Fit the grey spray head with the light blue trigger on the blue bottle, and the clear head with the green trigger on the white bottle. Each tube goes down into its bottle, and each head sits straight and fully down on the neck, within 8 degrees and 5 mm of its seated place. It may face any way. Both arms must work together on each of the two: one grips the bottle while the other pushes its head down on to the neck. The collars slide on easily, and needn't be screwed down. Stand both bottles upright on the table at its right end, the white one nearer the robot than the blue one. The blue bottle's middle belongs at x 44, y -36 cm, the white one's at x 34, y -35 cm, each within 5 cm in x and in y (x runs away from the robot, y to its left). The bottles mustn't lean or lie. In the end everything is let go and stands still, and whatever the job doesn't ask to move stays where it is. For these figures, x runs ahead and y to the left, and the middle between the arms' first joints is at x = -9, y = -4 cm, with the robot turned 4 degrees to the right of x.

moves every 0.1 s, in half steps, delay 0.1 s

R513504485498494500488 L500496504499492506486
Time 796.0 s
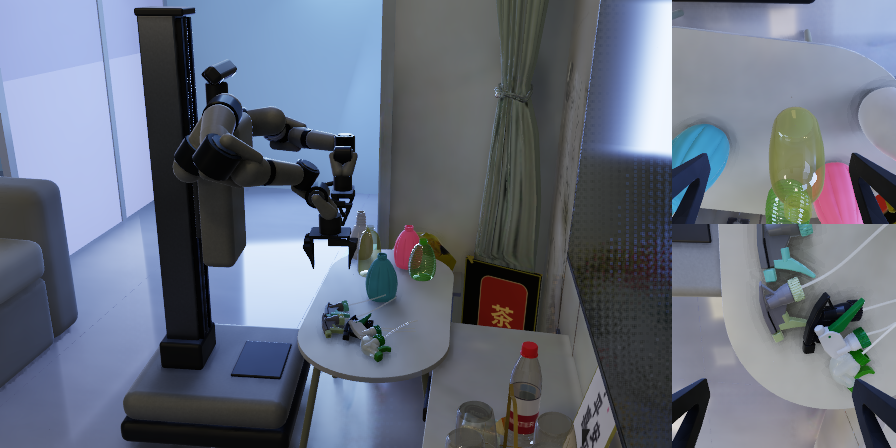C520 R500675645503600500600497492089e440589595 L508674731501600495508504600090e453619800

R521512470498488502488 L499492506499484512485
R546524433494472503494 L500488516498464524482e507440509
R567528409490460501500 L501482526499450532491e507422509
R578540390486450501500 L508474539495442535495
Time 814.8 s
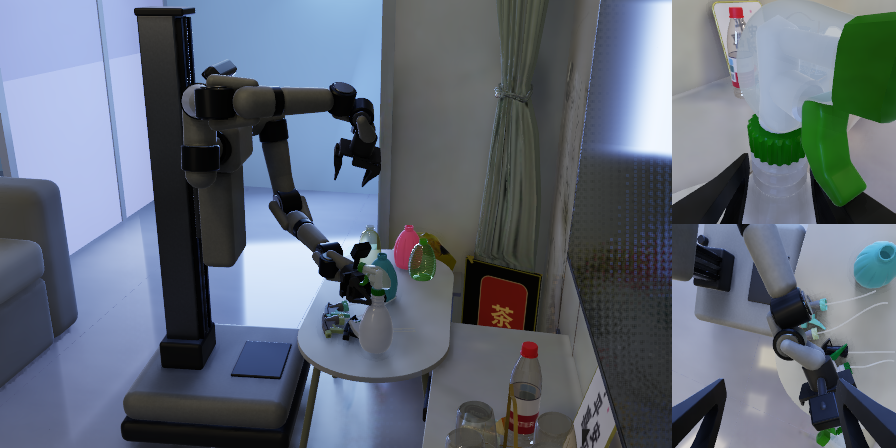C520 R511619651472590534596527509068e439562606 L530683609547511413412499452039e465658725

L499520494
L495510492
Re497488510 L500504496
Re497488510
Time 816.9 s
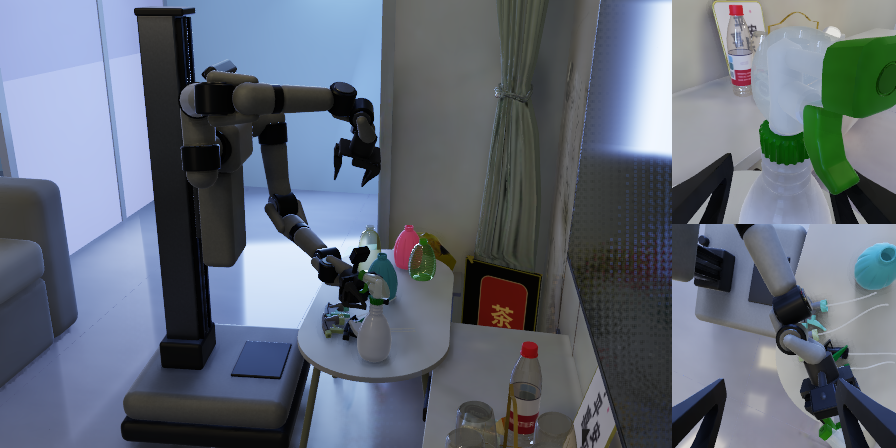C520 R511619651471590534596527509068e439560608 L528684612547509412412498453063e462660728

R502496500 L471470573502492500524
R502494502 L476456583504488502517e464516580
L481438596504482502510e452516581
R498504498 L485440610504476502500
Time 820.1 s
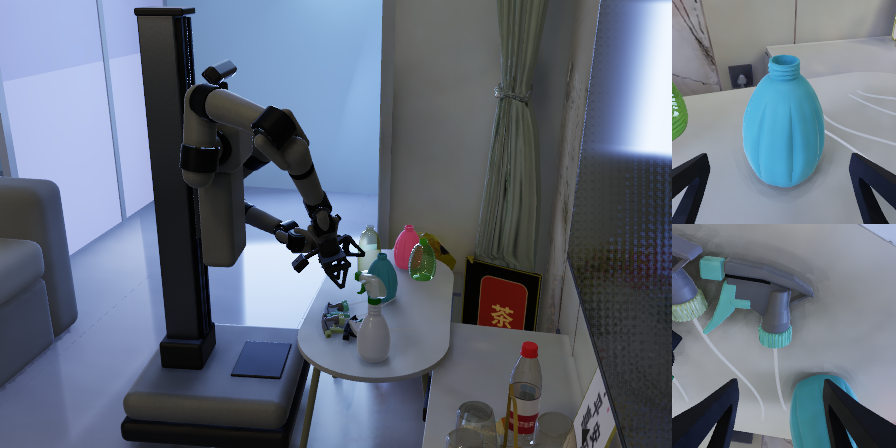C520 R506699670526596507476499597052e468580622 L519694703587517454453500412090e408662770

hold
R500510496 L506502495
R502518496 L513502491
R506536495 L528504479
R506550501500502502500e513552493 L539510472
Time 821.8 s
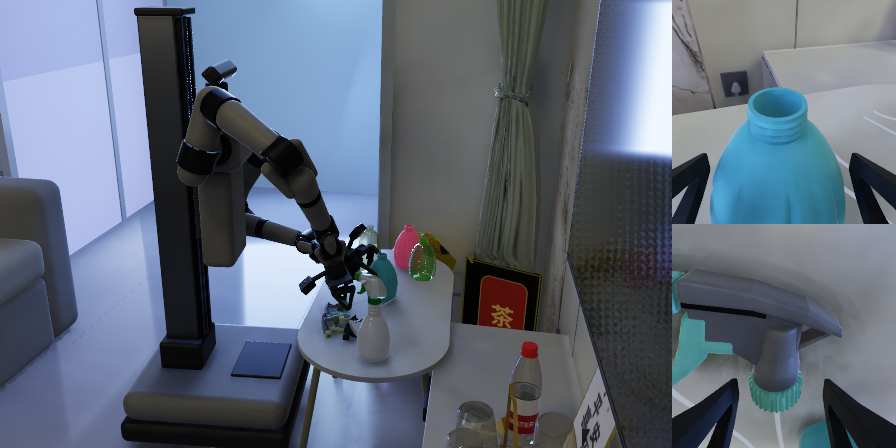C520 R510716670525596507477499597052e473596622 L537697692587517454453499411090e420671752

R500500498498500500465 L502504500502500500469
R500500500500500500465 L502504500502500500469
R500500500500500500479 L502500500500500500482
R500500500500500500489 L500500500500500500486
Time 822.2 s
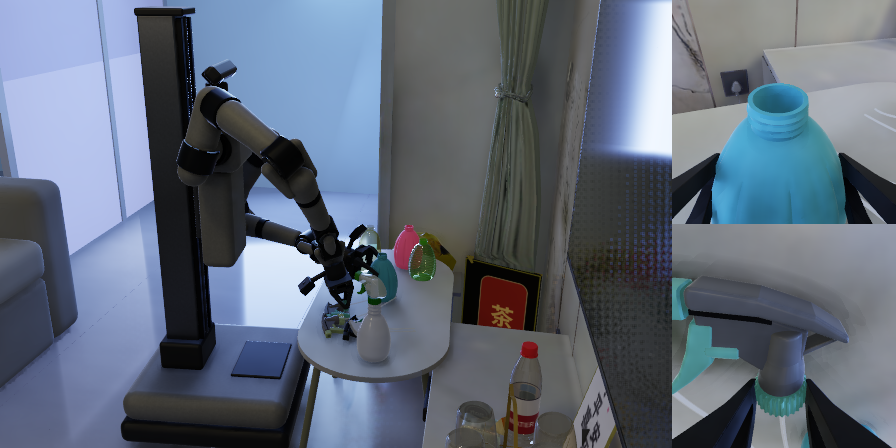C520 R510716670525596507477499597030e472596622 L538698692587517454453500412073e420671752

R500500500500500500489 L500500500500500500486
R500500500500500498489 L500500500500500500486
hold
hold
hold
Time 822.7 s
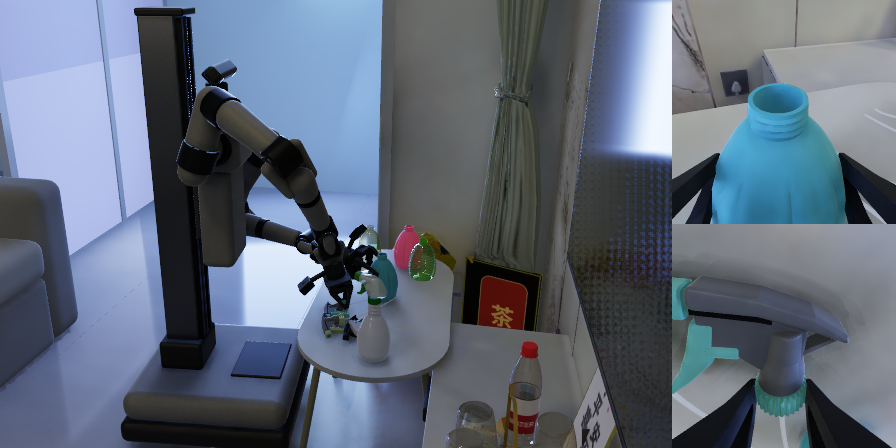C520 R509716670525596507477499597030e472596621 L538698692587517454453500412073e420671752

hold
R502490498 L500490500
R502478500 L500480500
R500446500502506504490 L500460500500502500490
R506418499505514508490 L500440500498504498490
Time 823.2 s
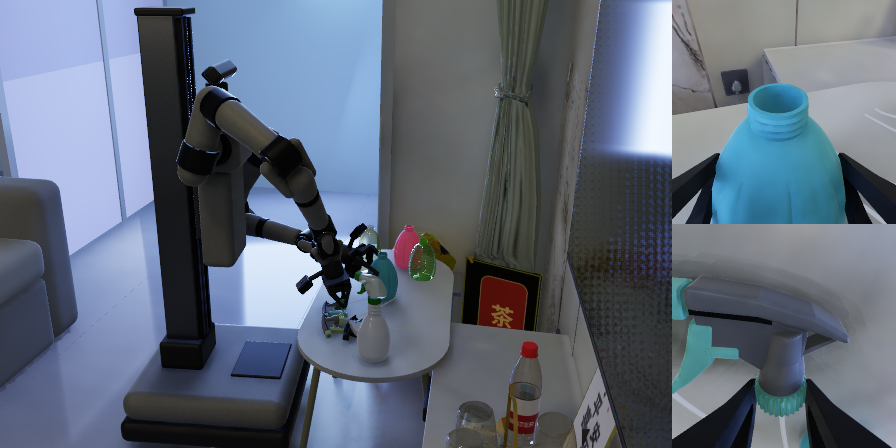C520 R507713671523597507478498598030e471593620 L538695693587519454453501412073e420671753

R514388499512530515490 L500424498498510498490
R518370502516542521490 L498424498500516498490e505492528
R516358500521550526490 L498422496500528498490
R516354502523552530490 L500426502500536498490
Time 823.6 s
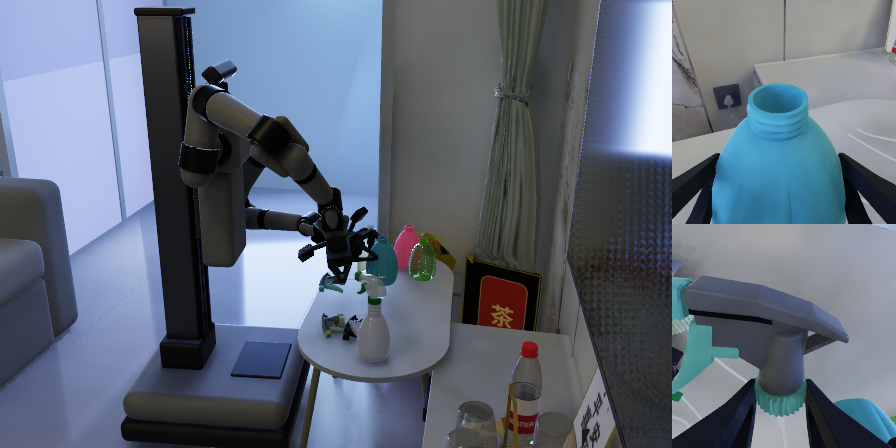C520 R508693671512598512502488599030e465582616 L537683692582518446446499416073e421669758

R521354506527552529490 L498432500500544498490
R521354510529552529490 L496440498500548498490
R523358512533554531490 L496456498502550498490
R529360511535554531490 L496466498502550498490e558460563
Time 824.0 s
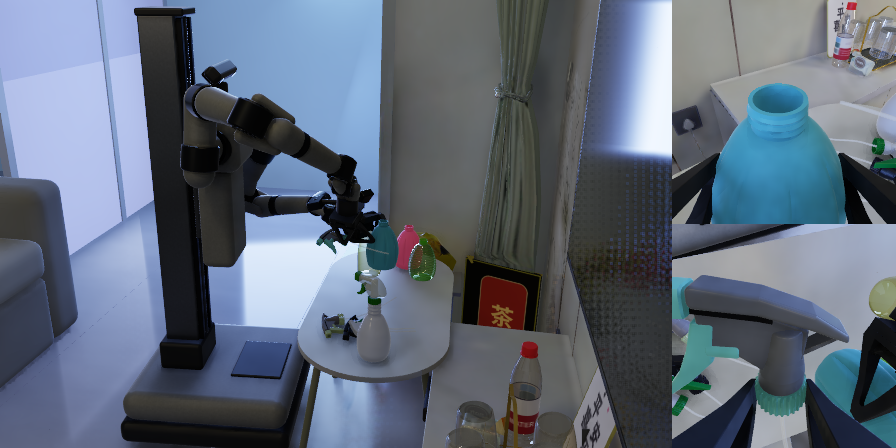C520 R510664674496595530542474587030e456571612 L537671692562517424423499437073e428665768

R534366515537552531490e462486478 L496476500500550498490e564456556
R534372519541552530490e466492479 L498484504502550498490
R538386522545554530490 L498486504502550498490
R530406523546550534490 L498486504502550498490
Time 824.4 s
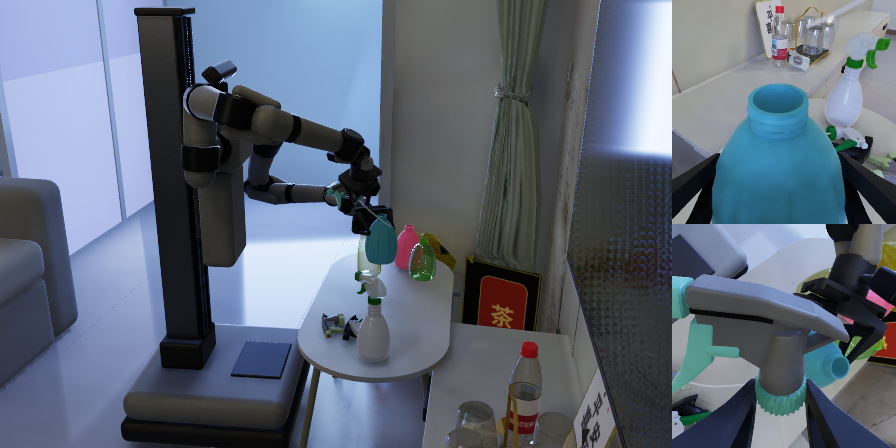C520 R518635679493579561580468551030e448567608 L536667691527517405404499472073e441657778

R537412529547548532490 L498488504500550498490
R539418532549546529490 L496490500500550498490
R538442538553546527490 L496490498498548498490
R539452544555546527490 L498488496498546498490
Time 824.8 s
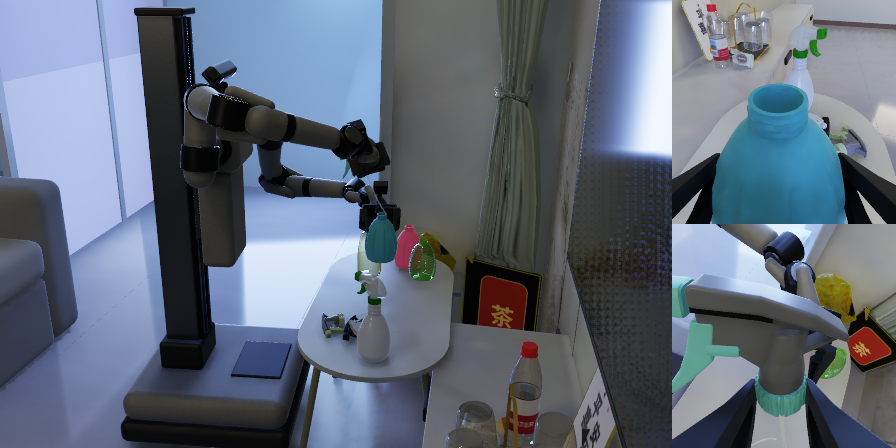C520 R525619685503552586597477511030e446569606 L535667693494518402400499506073e453652778

R535468551555542527490 L500488498498534498490
R535478553557542525490 L500490496500524498490
R527496548546532518490 L495496494500512498490
R516508543535522513490 L497500494
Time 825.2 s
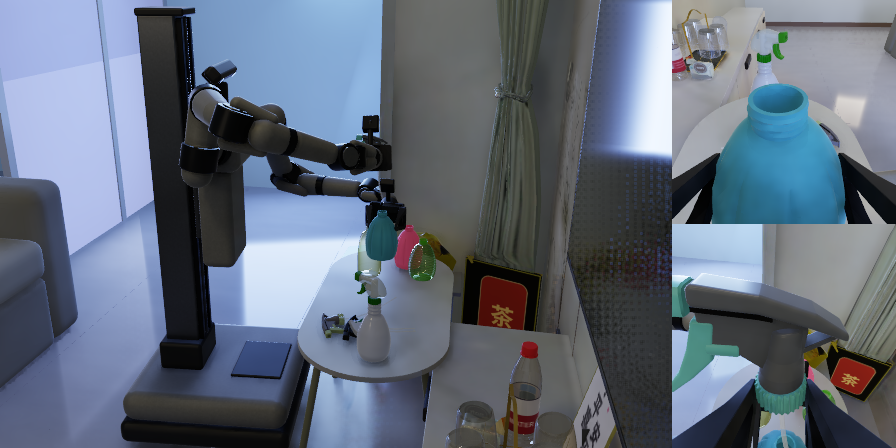C520 R532615694523520595597495478030e448574604 L535666693477518404403499523073e461649775

R509510527521512508490 L496500496e505488508
R501510514508504503490e510524495 L496500496e505486510
R503500506e504514496
R504496504
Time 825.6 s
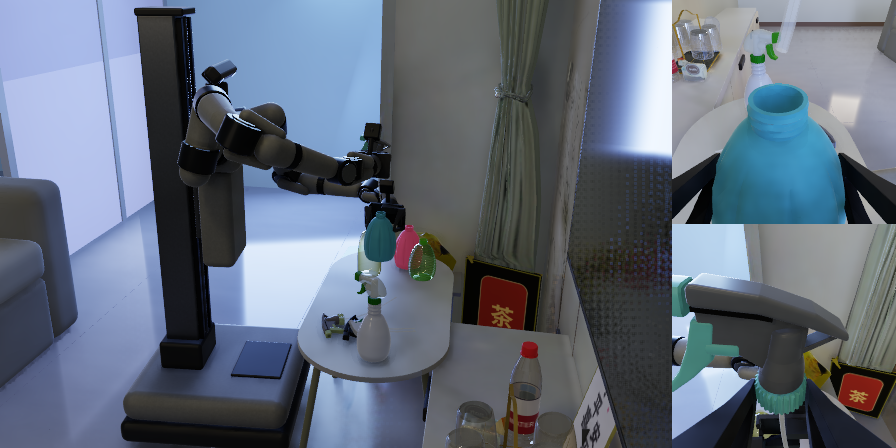C520 R532617698526512596597501474030e451579604 L534666692475518405403499525073e462648776

R506498497
R506496497
R506496497
R506496497
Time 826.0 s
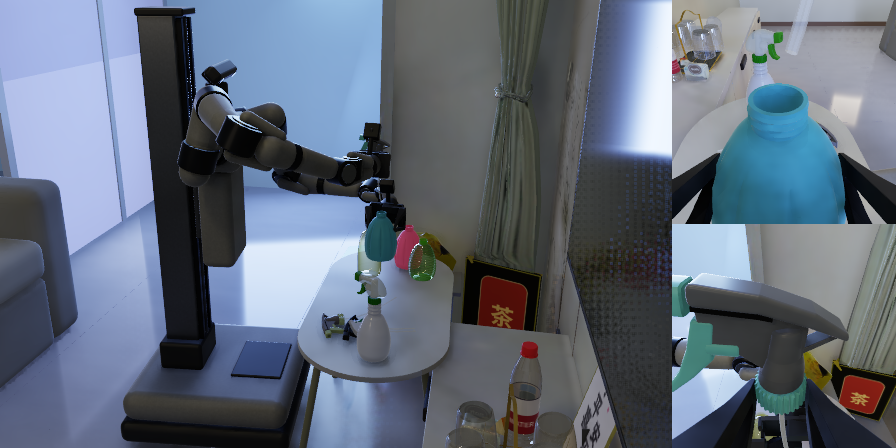C520 R532617698526512596596502474030e451580604 L535666692476518405403500524073e462648776

R504496500
hold
hold
hold
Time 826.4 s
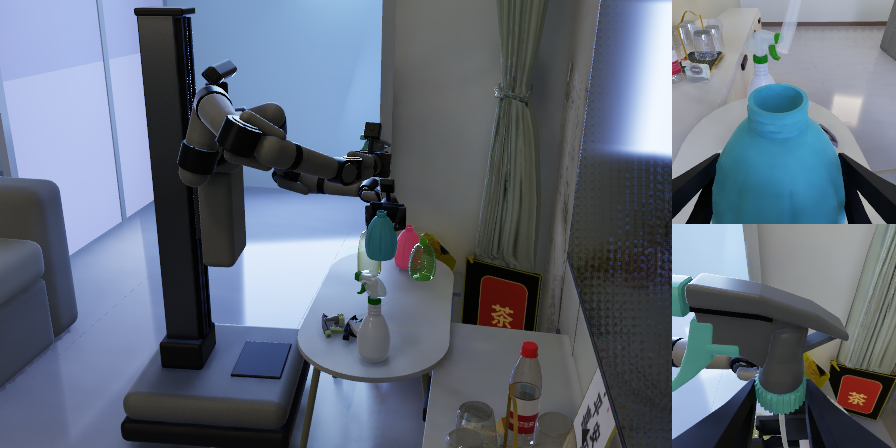C520 R533617697527512596596501473030e451580603 L535666693476517404403500524073e462648776

hold
R500504496
R499508492
R496514484
R494522482
R497528486
R495536492
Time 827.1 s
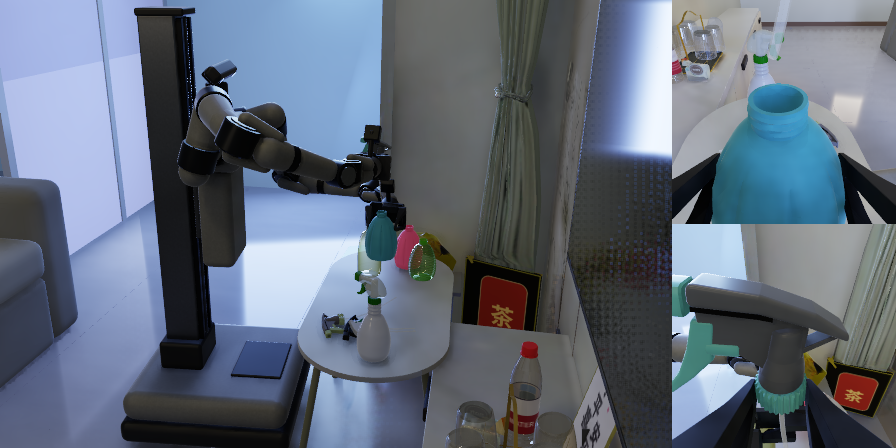C520 R533619695528513595596500472030e451581603 L535666693476517404403500524073e462648776

R498550498
R502556502
R507572505
R509578505
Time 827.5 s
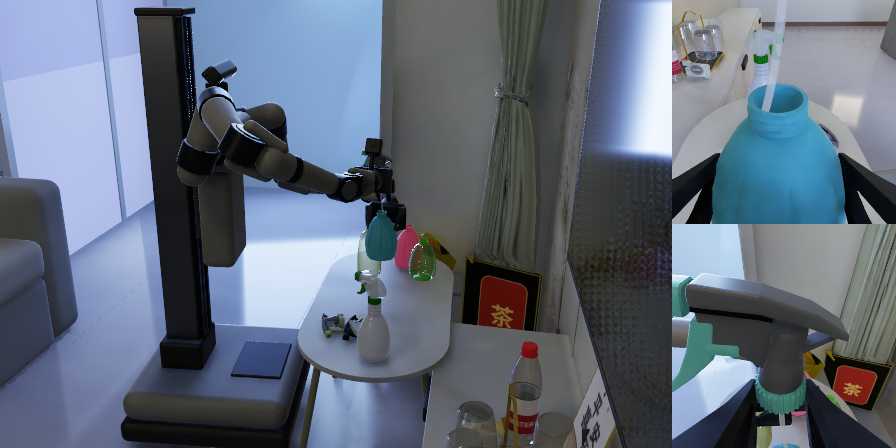C520 R534630693528513595596500472030e454587603 L535666693476517404403500524073e462648776

R505582506
R501578508
R497558508
R495540509
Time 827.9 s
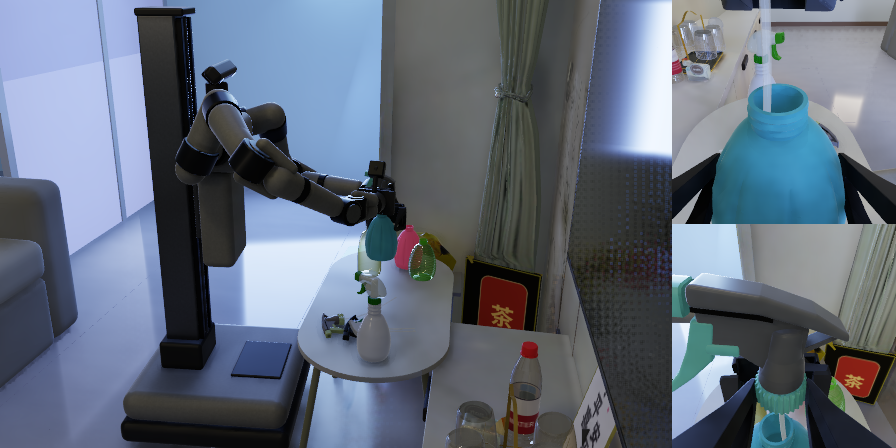C520 R536644693528513595596501472030e458594604 L535666693476517404403500524073e462648776

R497516506
R499506506
R497500506
R497500506
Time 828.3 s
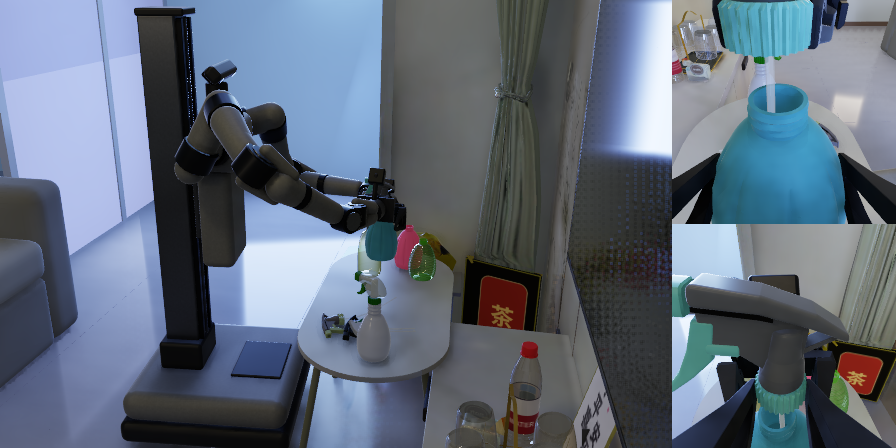C520 R536646693528513595596501472030e459597605 L535666693476517404403500524073e462648776

R497500506
R497500506
R496502504
hold
hold
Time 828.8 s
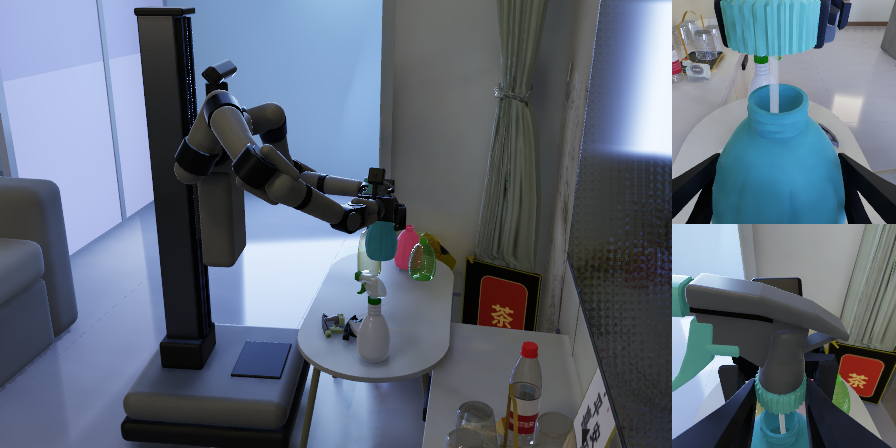C520 R535646694527512595596501473030e459597605 L535666693476517404403500524073e462648776

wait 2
R498506498
R494510497
R496516496
R498518498
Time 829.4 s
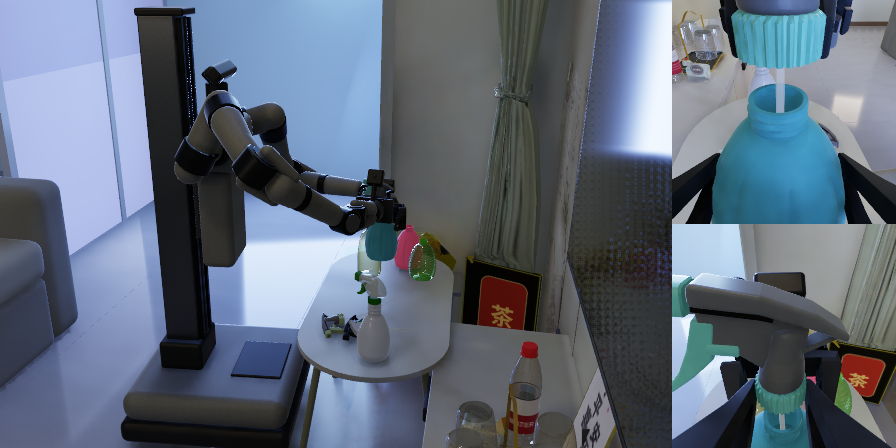C520 R535648694527512596596501473030e459598605 L535666693476517404403500524073e462648776

R500518498
R500516502
R500514500
R500512500
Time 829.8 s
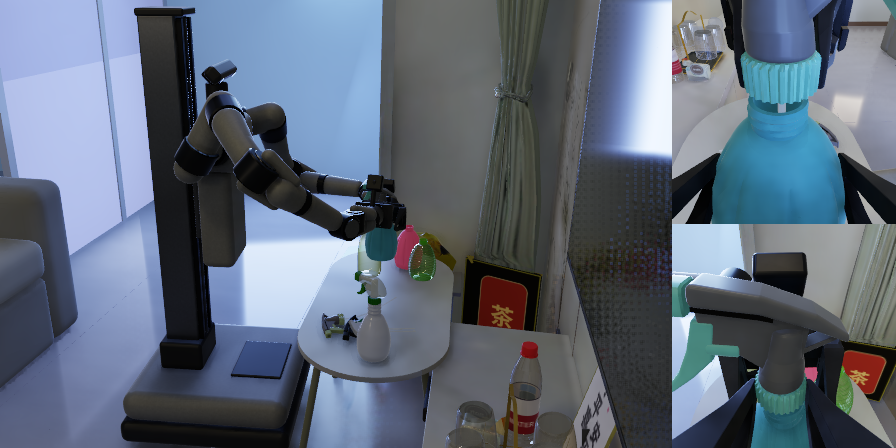C520 R535651693527512595596501473030e460600605 L535666693476517404403500524073e462648776

R500512500
R500512502
R500516502
R500520500
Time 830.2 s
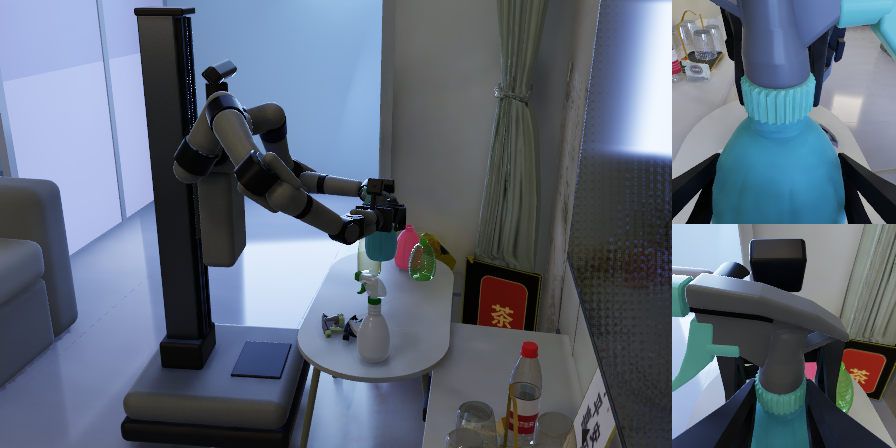C520 R535654693527512595596501472030e460602606 L535666692476517404403500524073e462648776

R500520500
R498522500
R498516498
R498508496
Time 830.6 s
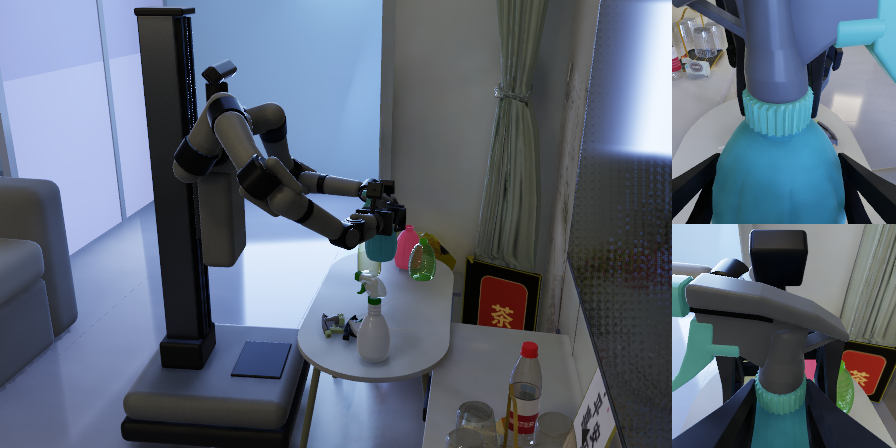C520 R535656694527511596596500472030e461604607 L535667693477518404403499524073e462648776

R500506496 L500496498
R498506496 L500496498
R498506496 L500496498
R498506498 L500496498
R498506498 L500496498
R498506498
R498506498
R500506498
R498502500498500502522 L500496498
